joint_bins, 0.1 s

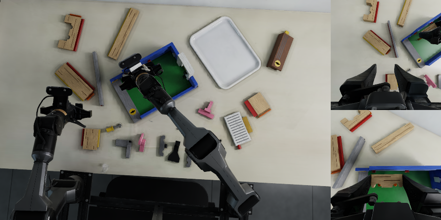R joints 44 139 -119 -6 46 14, 438 103 77, 43 29 -86, 56 -83 0, 81. L joints 3 74 -47 -4 47 5, 281 305 162, 40 -2 -92, -1 -100 2, 50. Camera 127 -26 1315, 14 1 -99, 7 -100 0

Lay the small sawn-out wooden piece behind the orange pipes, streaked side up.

128 130 131 127 123 129 104 127 128 128 128 128 127 130
